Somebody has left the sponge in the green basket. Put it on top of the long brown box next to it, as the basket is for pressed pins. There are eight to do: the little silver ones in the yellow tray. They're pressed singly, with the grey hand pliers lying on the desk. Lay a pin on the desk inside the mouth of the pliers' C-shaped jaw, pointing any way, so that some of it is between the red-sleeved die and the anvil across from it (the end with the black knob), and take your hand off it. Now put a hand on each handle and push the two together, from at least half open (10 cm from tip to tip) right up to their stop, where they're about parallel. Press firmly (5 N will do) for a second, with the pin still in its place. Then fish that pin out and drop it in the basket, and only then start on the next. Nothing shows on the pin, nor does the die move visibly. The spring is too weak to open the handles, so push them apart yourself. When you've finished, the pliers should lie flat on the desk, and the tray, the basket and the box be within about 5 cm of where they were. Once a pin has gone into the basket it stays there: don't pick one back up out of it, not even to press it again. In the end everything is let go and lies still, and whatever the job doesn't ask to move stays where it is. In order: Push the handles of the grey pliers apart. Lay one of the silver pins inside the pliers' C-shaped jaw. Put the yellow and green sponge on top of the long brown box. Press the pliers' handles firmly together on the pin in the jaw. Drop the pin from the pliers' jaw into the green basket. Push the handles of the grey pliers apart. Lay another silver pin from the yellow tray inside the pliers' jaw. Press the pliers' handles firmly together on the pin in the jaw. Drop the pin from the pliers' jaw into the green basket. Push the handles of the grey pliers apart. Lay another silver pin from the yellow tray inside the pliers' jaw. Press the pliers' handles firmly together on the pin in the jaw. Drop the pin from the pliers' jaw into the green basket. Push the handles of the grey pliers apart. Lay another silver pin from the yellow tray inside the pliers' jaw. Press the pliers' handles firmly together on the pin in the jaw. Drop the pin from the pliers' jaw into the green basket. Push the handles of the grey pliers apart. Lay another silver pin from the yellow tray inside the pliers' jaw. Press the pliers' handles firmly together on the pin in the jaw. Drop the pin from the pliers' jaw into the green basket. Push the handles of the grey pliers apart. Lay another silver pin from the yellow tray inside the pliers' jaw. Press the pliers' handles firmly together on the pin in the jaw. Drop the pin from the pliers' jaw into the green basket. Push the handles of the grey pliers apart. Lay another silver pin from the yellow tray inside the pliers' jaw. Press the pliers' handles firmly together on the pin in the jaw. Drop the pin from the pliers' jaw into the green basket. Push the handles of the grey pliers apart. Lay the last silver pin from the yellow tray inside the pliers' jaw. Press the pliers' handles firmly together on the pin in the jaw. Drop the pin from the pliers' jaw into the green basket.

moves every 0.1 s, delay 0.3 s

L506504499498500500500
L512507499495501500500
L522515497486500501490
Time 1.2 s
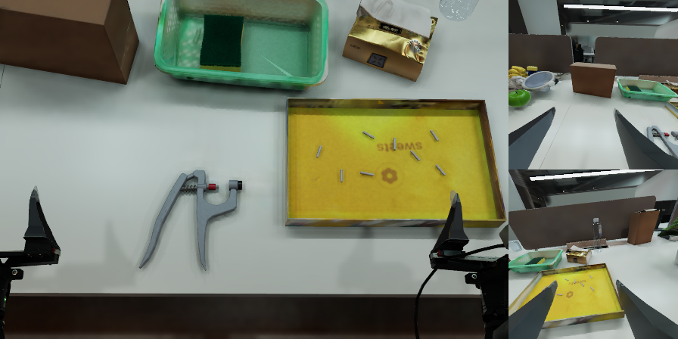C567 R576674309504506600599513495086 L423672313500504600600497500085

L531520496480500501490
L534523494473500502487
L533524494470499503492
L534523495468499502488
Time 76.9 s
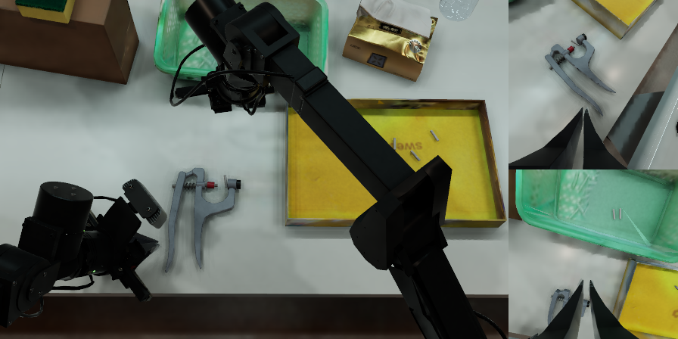C567 R493694351489597521599508514009 L468707302560576525554485417000

R495517479 L498494492511522489500
R499510493 L501495494506512493500
R501504499 L503495497503506495500
L504494499501503496500
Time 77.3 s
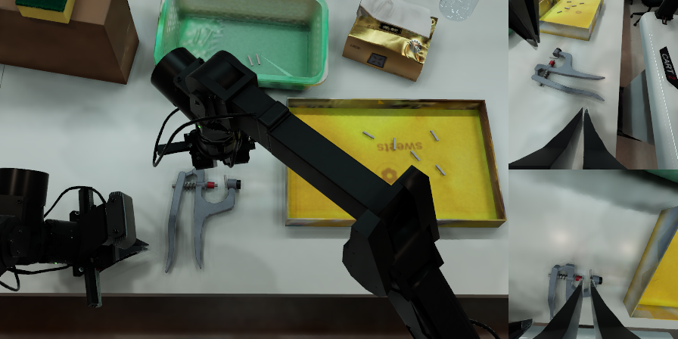C567 R489703332497600508599502511010 L464708300578563507513496401000

R503501499 L503494498500501496500
R503501499 L503495498500501496500
R503501499 L503495498500501496500
R503501499 L503496499500501497500
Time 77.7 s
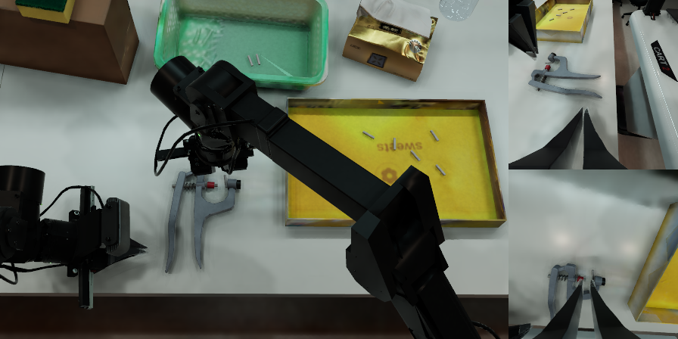C567 R488704331496600509599503510010 L464708300579561505506500400000

R502501499 L502498499
R502501499
hold
hold
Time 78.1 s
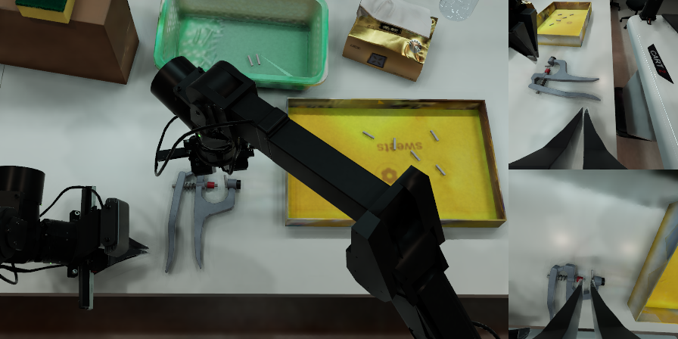C567 R489704331497600509600502510010 L464706300581559504505500400000

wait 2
R502504500500498500500
R503509501500496500500
R503515503501496501500
R502519504501496501500
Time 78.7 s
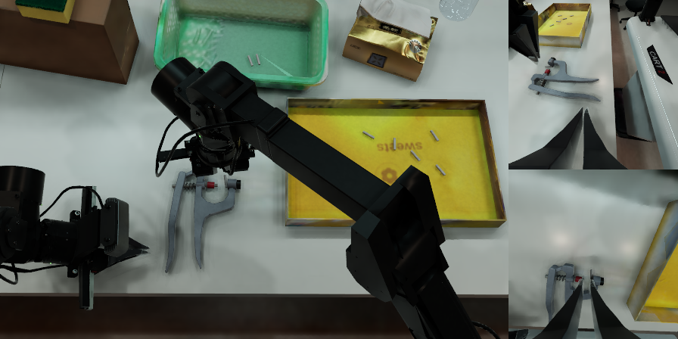C567 R489705331498600509600502510010 L465706299581558504505500400000

R499517503501497501500
R498514503
R498509502
R498505502
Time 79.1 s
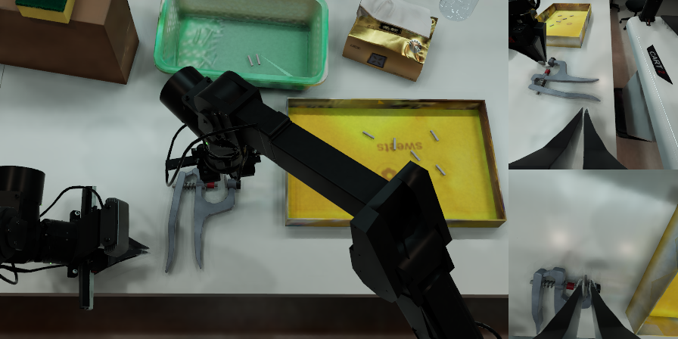C567 R491710331498600508599501513010 L465706299581558504505500400000

R498503502500499501490
R499503501500499500490
R499503501
R500503501
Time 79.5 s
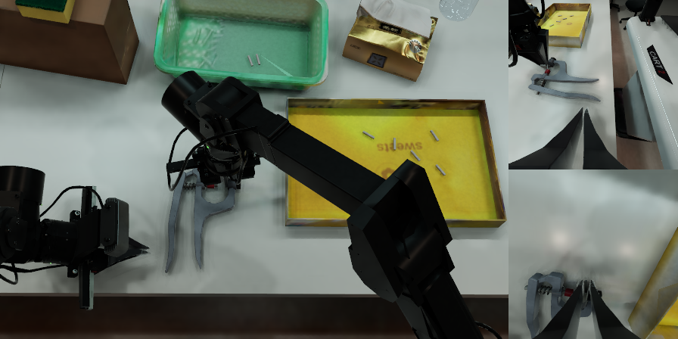C567 R491712331497600509599502514006 L465706299581558504505500400000

R500503501
R500503500
R500503500
R500502500
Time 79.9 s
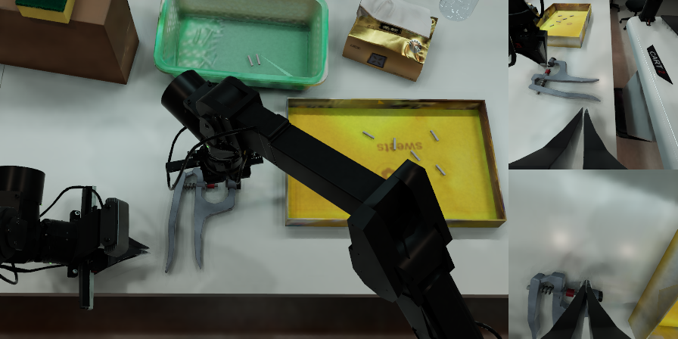C567 R491712332497600509599502514000 L465706299581558504505500400000

R500494500
R500486500
R502470504502500501500 L502499501498495502500
R502456509504500503500 L504499502496491503500
R506448522509499505500 L507499504491479508500
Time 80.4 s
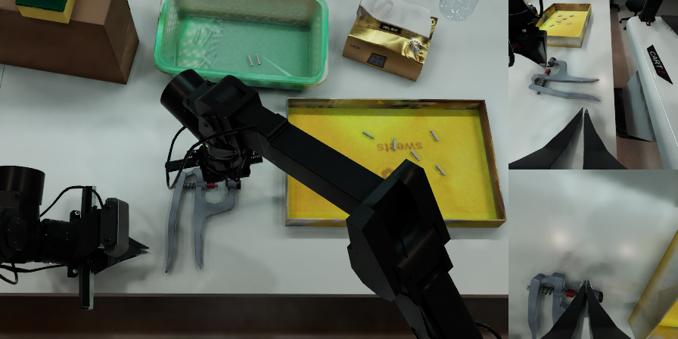C567 R491711332497600509599502515000 L465706300581558504505500400000

R508445534513498507500 L508500507487469512500
R511462547516498509500 L508500510484460515500
R513478556517498509500 L507500511482454516500
R512489562518497509500 L505500511482451517500
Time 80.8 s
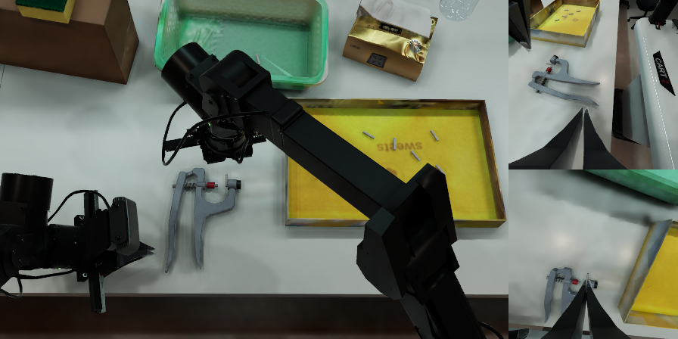C567 R491698337493599516599504516000 L468705299577563511518495402000

R511492564519497509500 L504499511483450517500
R509497564517496509500 L502499511483450517500
R508499565515496509500 L501501509483451517500
R506513555510497506500 L500501508485454517500
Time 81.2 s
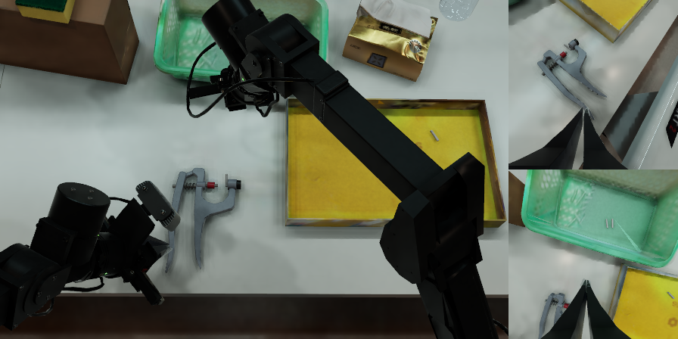C567 R498692358484592535598510518000 L473705300552581528564485425000

R503526544506498504500 L499501506486456517500
R498527525503498503500 L498504506492470512500
R497518513502498503500 L499507505497483507500
R495500508503498503500 L498504504501492504500
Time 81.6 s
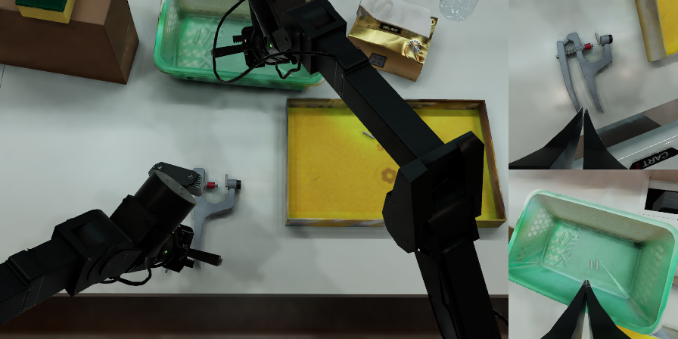C567 R503698381477585548597514522000 L477705302519595527595489471000

R494494505503498503500 L498500505503496503500
R496494502 L496498505503497502500
R496492502 L496498505503498502500
R496492502 L496498505503498502500
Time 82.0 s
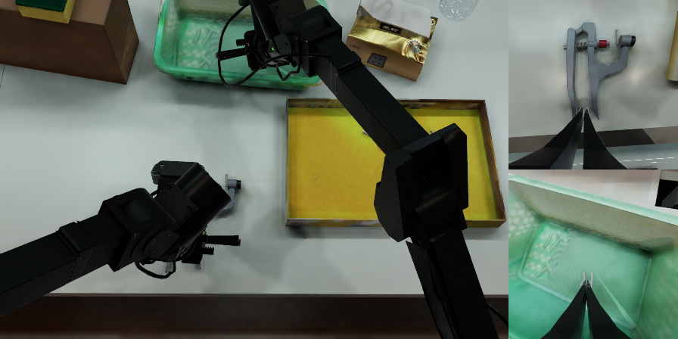C567 R504706385476585548596514523000 L478707303507597522599495491000

R496492502 L496498505503498502500
R497492502 L497498504502499502500
R498494502 L498498502
R499495501 L499499501
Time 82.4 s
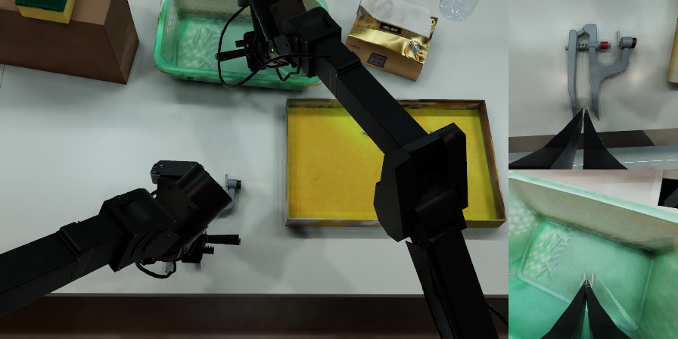C567 R503706385476585548596515524000 L478707303506597523600496492000

R499495501
R500497501
hold
hold
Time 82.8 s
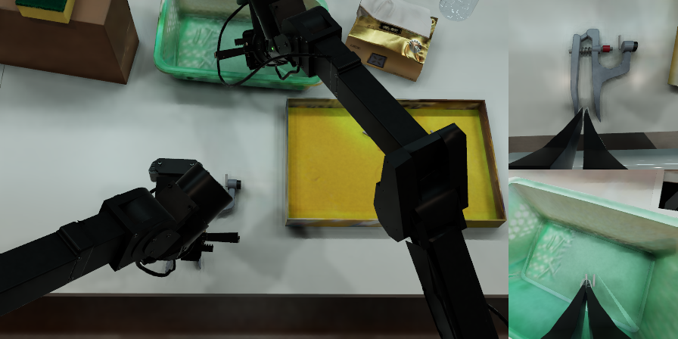C567 R503706385474584548596515524000 L477707304505597524600497493000

hold
R499492497499501499514 L499498500502504498500
R498485494498501499505 L498496499504508497500
R496473482495502498500 L496495498508520492500
R495468469492503496500 L495495498512530488500
R491477451487504494507 L495497498515538485500
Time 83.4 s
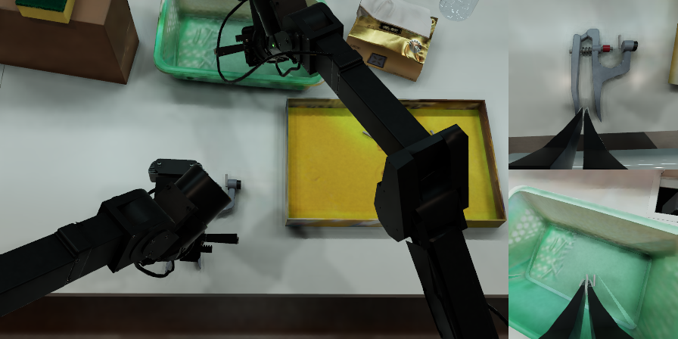C567 R502702386474583549596516524005 L477707304506597525599497490000

R489489439483504492507 L497497498517542484500
R488506433480504490506 L497497498518545484500
R490515433480505490500 L498496497519546483500
R491521435481506489505 L498497496520547482500
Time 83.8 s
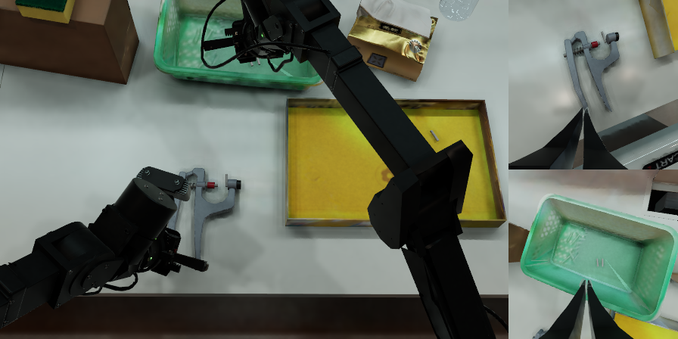C567 R499690375478588542597514521004 L472706302528590532589487457000

R490522437482506490500 L498496494520547482500
R490526440485505491500 L497495493520545483500
R491527443487504493500 L495495492519542483500
R494522461493503496500 L496495492515532487500
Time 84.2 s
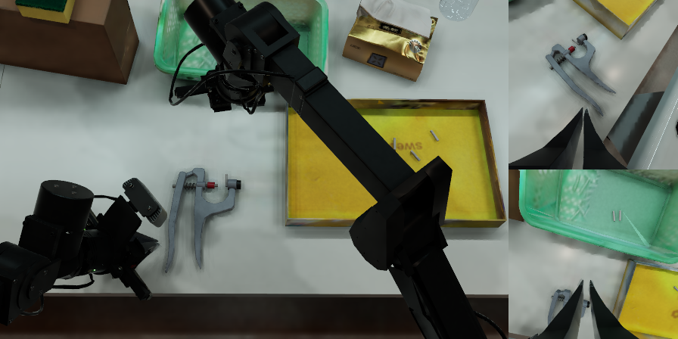C567 R493694351489597522599508515009 L468707302560576525554485417000

R496518478498502499500 L498495492511522489500
R500511492 L502495493506512493500
R501506498 L503495495503506495500
R501503498 L504494497501503496500
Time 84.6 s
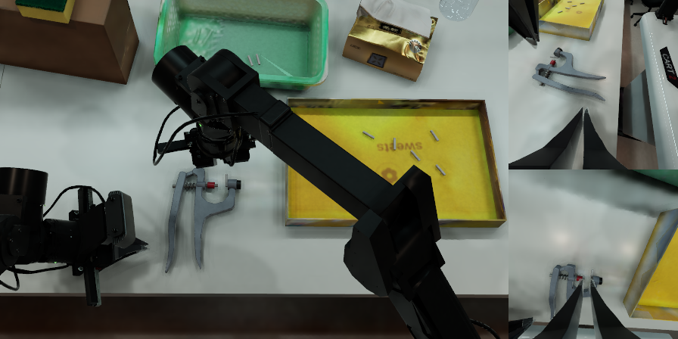C567 R489702332496600509599503511010 L464708301578563508513496401000

R502503497 L504494498501502496500
R503503497 L504495498500501496500
R503503497 L504495498500501496500
R503502498 L503497498500501497500
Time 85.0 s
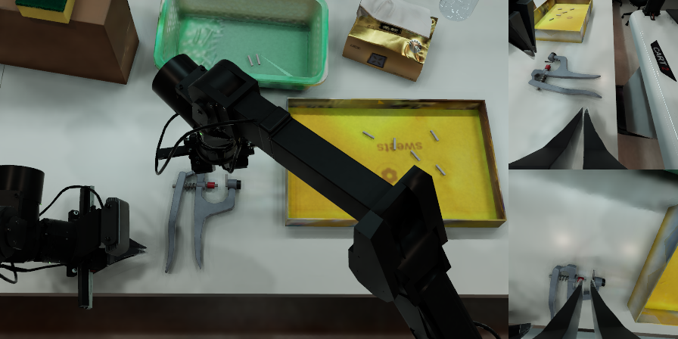C567 R488703332495599510599504510010 L463708300579561504506500400000

R502502498 L502498499
R502501499
hold
hold
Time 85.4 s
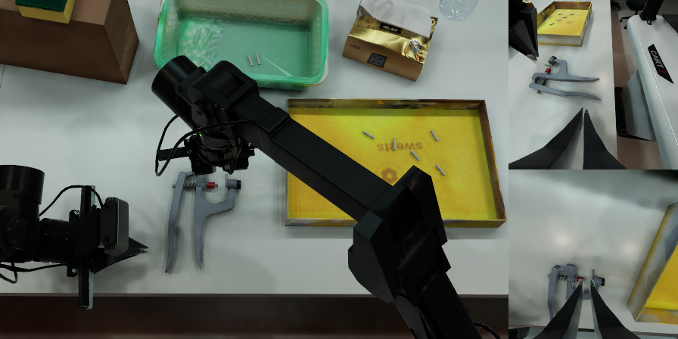C567 R489704332496599510599503510010 L464706300581559504505500400000

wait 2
R502505500500504499500
R504510501499507500500
R505516502500509500500
R504519503500510501500
R502517503501507501500
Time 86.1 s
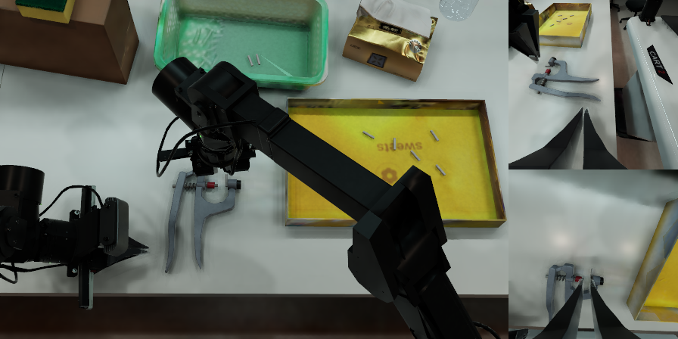C567 R490705331498600509600502508010 L465706300581558504505500400000

R500514504501503501500
R499508503
R499503502
R499502501
